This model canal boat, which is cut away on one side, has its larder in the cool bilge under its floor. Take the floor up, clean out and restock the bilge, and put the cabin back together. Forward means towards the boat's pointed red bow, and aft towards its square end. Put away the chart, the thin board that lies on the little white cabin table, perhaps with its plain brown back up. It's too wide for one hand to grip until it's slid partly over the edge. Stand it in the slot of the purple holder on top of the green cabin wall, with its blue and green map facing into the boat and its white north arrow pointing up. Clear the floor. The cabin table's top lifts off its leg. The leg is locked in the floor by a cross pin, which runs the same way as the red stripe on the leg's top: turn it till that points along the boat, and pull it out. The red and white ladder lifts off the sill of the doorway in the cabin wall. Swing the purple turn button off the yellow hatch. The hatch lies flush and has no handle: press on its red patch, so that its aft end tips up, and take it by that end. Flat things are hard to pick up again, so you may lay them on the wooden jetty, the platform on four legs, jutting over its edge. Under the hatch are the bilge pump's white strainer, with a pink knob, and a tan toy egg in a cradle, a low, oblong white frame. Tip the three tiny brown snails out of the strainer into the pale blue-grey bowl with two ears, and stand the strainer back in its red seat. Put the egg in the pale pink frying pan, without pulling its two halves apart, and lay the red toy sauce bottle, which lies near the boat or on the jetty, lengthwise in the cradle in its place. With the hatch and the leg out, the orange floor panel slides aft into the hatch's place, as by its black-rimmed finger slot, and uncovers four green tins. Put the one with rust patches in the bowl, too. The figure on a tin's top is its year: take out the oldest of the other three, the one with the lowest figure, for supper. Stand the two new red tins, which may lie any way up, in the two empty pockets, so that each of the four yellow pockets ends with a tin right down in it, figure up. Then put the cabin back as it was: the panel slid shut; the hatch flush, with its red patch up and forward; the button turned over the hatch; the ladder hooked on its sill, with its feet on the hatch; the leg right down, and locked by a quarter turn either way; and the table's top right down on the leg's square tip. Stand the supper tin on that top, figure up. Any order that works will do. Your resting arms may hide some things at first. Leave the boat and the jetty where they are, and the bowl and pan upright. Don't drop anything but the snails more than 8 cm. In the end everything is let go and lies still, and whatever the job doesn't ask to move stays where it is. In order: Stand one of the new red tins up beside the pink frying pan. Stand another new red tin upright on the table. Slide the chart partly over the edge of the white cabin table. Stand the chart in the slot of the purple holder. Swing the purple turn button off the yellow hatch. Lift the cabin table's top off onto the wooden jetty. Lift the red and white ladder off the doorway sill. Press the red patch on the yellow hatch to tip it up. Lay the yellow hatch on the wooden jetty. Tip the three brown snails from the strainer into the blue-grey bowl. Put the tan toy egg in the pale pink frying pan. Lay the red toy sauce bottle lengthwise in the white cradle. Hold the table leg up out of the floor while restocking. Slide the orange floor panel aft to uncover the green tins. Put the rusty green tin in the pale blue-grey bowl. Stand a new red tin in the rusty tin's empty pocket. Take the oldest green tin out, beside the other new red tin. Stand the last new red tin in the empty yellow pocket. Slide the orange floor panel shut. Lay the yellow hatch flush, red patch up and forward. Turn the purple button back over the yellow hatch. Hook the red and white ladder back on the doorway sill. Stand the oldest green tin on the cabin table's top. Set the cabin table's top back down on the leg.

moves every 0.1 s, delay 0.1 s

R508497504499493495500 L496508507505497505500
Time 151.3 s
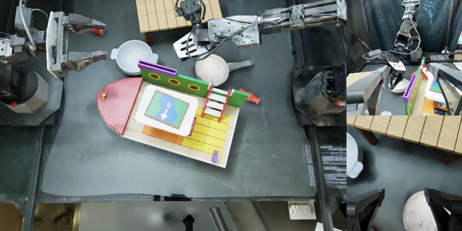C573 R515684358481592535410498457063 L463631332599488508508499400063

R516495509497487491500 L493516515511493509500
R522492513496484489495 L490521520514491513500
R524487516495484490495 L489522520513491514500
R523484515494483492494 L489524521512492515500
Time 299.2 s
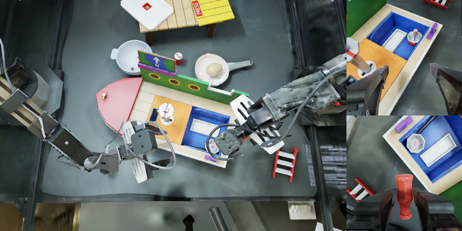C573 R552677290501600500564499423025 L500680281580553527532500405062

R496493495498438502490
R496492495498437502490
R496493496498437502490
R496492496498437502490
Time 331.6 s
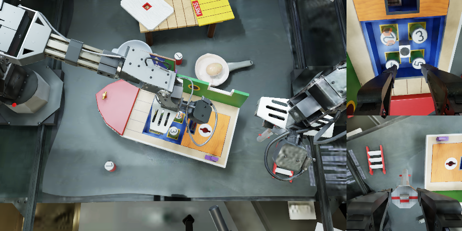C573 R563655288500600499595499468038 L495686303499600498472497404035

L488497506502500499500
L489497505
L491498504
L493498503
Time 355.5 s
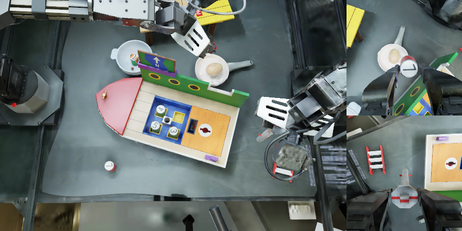C573 R563655288500600499595499468038 L525649341564574521552478417027

L503476462499506495490
L503478469499505495490
L501481469499505496490
L498485468499505497490
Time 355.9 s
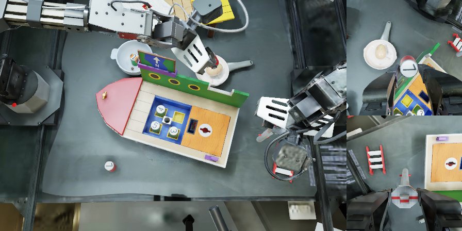C573 R563655288500600499595499468038 L525648329566574515546477414027

L496488462499506498490
L498488471499505497490
L495495472500504499490
L492501473500504501490
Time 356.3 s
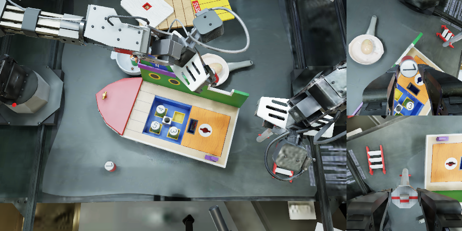C573 R563655288500600499595499468038 L524648318567574510541476412027

L489506467500505502490
L492503474500504501490
L490508475500504503490
L488513477501503505490
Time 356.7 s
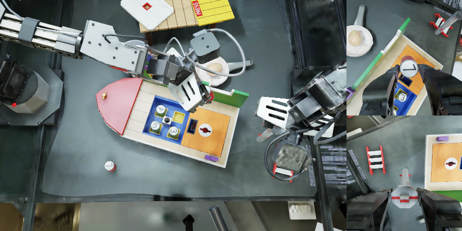C573 R563655288500600499595499468038 L522651308565576507537477410027

L486518473501503506490
L490515478501503505490
L488521490502501508490
L485529501503498512490
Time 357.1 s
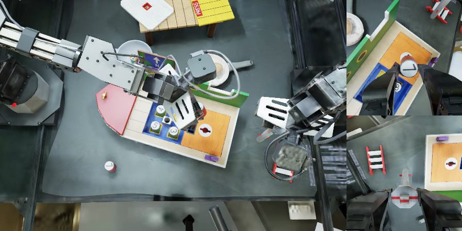C573 R563655288500600499595499468038 L517657299560580505535480408027

L484532505503497513490
L483533510503495514490
L483533515504494515490
L485528516504494514490
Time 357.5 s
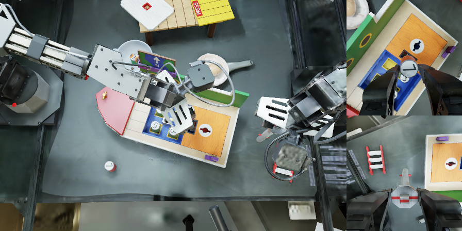C573 R563655288500600499595499468038 L512667301546588510541489409027

L488529516503495512490
L490531517502495510490
L493525515501496507490
L495524512501497504490
